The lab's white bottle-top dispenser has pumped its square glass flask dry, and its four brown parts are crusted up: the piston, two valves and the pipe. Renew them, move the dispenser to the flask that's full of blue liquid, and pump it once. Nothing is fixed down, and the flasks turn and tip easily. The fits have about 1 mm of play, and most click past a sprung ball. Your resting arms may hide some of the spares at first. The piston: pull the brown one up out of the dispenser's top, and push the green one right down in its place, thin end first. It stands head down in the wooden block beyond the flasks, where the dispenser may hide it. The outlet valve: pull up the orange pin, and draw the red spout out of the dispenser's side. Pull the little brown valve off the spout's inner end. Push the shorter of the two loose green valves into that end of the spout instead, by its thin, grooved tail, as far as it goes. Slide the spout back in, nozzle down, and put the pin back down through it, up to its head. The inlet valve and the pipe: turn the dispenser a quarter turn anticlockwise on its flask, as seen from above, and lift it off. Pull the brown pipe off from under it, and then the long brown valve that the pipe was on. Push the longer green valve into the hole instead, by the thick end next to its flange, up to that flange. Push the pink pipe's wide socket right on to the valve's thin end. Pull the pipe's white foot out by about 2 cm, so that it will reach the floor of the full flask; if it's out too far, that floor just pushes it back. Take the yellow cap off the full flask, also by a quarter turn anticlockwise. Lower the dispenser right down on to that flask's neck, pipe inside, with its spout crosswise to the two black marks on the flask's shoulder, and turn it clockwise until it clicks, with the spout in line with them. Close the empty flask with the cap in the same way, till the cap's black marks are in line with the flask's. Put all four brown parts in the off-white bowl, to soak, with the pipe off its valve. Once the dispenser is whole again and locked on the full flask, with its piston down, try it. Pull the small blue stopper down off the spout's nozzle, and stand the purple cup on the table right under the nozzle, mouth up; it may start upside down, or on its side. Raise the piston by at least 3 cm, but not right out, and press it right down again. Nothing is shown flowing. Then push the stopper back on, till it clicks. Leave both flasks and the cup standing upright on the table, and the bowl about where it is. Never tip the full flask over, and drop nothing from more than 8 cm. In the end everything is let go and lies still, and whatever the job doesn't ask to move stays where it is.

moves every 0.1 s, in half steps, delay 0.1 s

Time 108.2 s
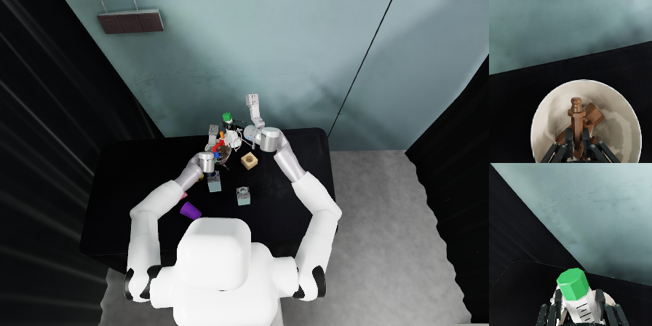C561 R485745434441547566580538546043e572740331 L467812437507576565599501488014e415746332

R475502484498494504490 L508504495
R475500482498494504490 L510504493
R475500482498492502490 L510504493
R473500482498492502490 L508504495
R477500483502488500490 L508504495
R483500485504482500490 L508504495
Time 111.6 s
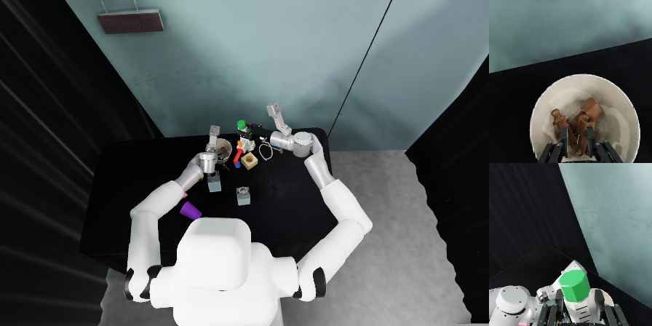C561 R498741419416525548554525581041e592735318 L468812436508577564599501487026e413746332

R477522459512490523490 L502438496504506496500
R474524464511490521490 L501432490510512493500
R472520474509490519490 L498442474519524491500
R473516482507492516490 L503452460527534486500
R486510493505498508490 L502456440533544480540
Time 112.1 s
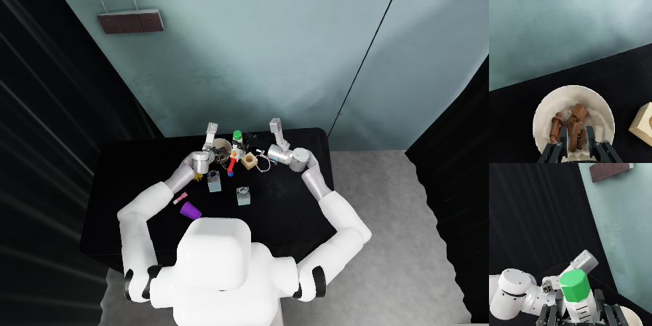C561 R493744412410505543543526587041e593742313 L470798433521569569596497473026e403744328

R494506496 L506448430537552476540
L507448425540552473534
L513450427540552471515
L523456428540550469506
L526452436540546465500e492524466
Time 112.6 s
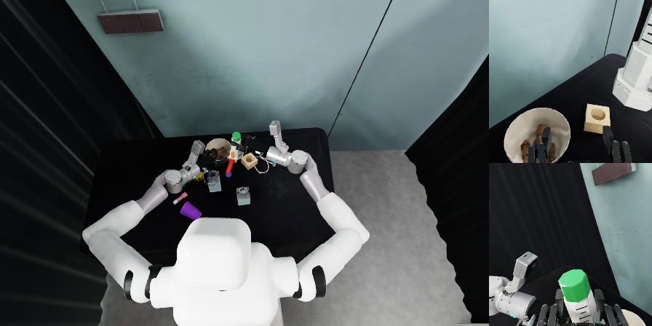C561 R492745412410503543542526587041e592743313 L475782415568530567571494430071e382742312

L531462450536538466500e515536485
L532464470532528468500
L531474482523516477500
L522482493513508483500
L512492495507504492500
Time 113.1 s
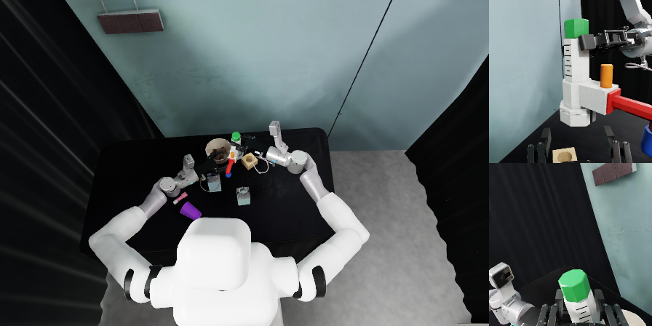C561 R492745411409503542542525587041e592743313 L483772405587492548548500412071e384749310

hold
hold
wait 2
L513498509
L527496516500502500500
L539494522
